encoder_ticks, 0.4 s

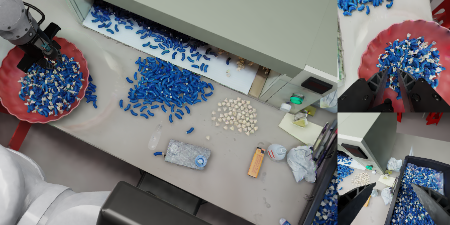R joints -44 13 18 -131 96 29 -18, 352 -303 243, 54 14 -83, 26 -97 0, 82. L joints 5 -11 45 -82 -12 -17 -43, 255 434 47, -4 -25 -97, -99 12 0, 20. Camera 99 21 914, 19 9 -98, 43 -90 0
1550,2198,2254,557,3146,2383,1847,82,2106,1927,2554,1117,1909,1856,1562,20

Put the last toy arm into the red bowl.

1550,2198,2254,557,3146,2383,1847,82,2019,2046,2510,964,1953,1956,1445,22
